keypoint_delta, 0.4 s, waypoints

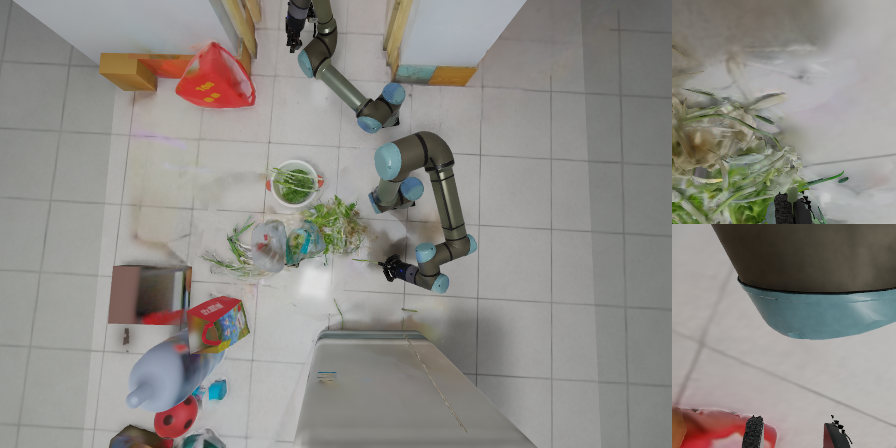R -208 1110 891, -32 94 -12, 37 1 -93, 32. L 213 1226 -101, -59 79 16, -27 0 -96, 3. Camera 1446, 0 100 7, 100 0 0

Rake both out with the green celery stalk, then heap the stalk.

R500500500501500496498500504 L364598580530502568542502551
